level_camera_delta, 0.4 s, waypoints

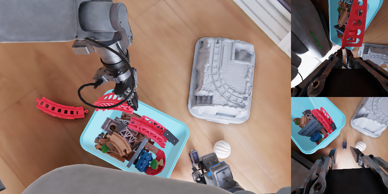R 169 1041 57, -17 90 41, 92 -1 40, 44. L -27 894 204, 25 85 -47, 26 41 87, 8. Camera 1203, 0 97 25, 100 0 0

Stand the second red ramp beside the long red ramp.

R428453507490449495501 L358529583480448496492
